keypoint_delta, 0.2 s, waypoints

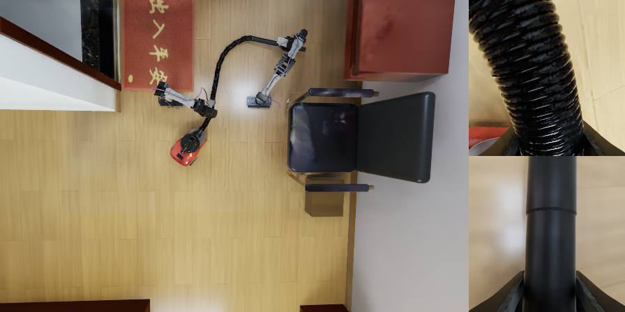R 474 1823 740, -41 86 30, 17 -26 95, 34. L -78 1716 188, 28 95 -10, 91 -30 -30, 37. Camera 1911, 6 100 -7, 100 -6 0

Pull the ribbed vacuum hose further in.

R503501501506492533495509469 L511500507467511514533489492
